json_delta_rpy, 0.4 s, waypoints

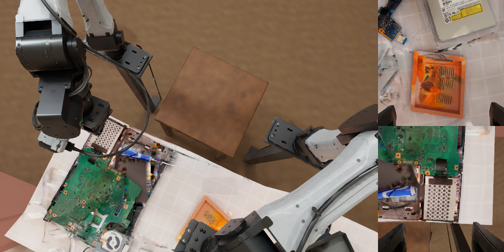R 236 -195 174, 34 2 -94, 9 -100 1, 59. L 352 163 185, 35 -1 -94, -6 -100 -1, 82. Camera 224 59 791, -15 -8 -99, -46 89 0

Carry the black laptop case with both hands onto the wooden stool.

{"right": {"position": {"x": -16.0, "y": 118.8, "z": -79.3}, "rotation": {"roll": -0.4, "pitch": 2.7, "yaw": -4.4}, "grip": 0.46}, "left": {"position": {"x": 59.0, "y": -128.9, "z": -71.9}, "rotation": {"roll": 0.2, "pitch": 0.1, "yaw": 4.2}, "grip": 0.77}}
